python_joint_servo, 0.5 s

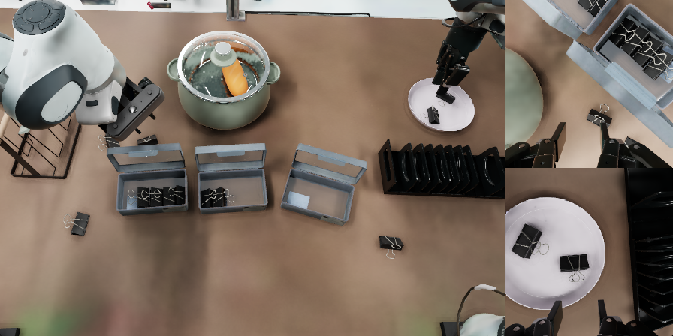R joints 6 34 -8 -92 6 110 92, 610 -524 116, -29 4 -96, -95 12 30, 43. L joints -5 8 -30 -136 4 157 98, 465 209 155, 16 -17 -97, -69 68 -24, 42. Camera -8 2 863, 45 -4 -89, -2 -100 4
right.servo_j([0.109, 0.599, -0.133, -1.608, 0.113, 1.921, 1.614])
right.gripper.move(0.043)
left.servo_j([-0.086, 0.141, -0.519, -2.375, 0.067, 2.737, 1.709])
left.gripper.move(0.042)

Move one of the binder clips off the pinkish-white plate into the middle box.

right.gripper.move(0.042)
left.servo_j([0.037, 0.216, -0.575, -2.369, -0.032, 2.792, 2.098])
